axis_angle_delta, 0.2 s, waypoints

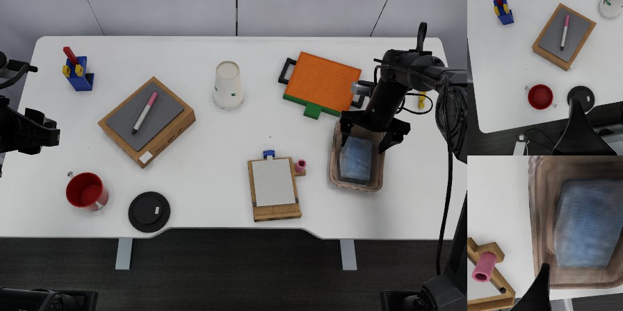R 364 -288 92, -27 6 -96, -21 -98 0, 80. L 241 281 413, 49 -7 -87, -17 -98 -2, 34. Camera 10 -2 857, 39 2 -92, 1 -100 -1

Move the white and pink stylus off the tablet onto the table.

right position: -0.1 -0.2 0.0; rotation: -0.78 -0.07 -0.62 0.2; gripper: 8.0
left position: 4.1 -0.5 -0.8; rotation: 0.32 0.80 -0.51 3.6; gripper: 3.4
